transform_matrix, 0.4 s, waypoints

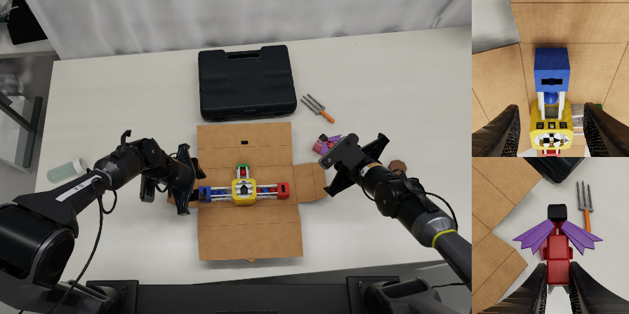R 307 -230 148, 67 16 -72, 60 -70 40, 16. L 257 97 84, 1 -42 -91, 100 4 -1, 48. Camera -2 1 868, 39 1 -92, -1 -100 -2
right matrix: 0.440 0.597 0.671 0.307 0.699 -0.696 0.161 -0.230 0.563 0.399 -0.724 0.148; gripper: 0.016
left matrix: -0.043 0.999 0.010 0.257 0.906 0.043 -0.422 0.097 -0.422 -0.009 -0.907 0.084; gripper: 0.048

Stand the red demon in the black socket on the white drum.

right matrix: -0.042 0.822 0.569 0.292 0.983 -0.067 0.169 -0.169 0.177 0.566 -0.805 0.150; gripper: 0.000
left matrix: -0.042 0.999 0.010 0.257 0.906 0.043 -0.422 0.097 -0.422 -0.009 -0.907 0.084
